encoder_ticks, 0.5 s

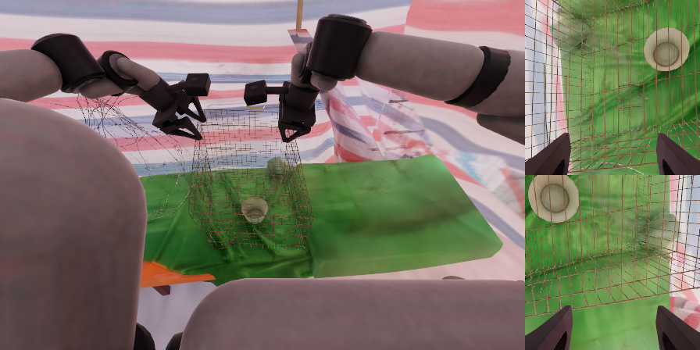R joints -70 33 -58 -123 1 77 -62, 489 4 449, 27 16 -95, 96 -5 27, 51. L joints -50 82 -40 -117 25 6 -62, 500 214 446, 21 -52 -83, -96 5 -27, 53. Torso joints 360. Base. Camera 64 62 735, 69 0 -72, 0 -100 1
1254,2429,1391,650,2063,2919,1343,51,1483,2980,1597,721,2329,2121,1343,53,360,0,0,2048

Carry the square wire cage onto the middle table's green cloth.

1253,2430,1390,652,2063,2917,1343,52,1478,2982,1598,719,2329,2124,1340,53,360,0,0,2048
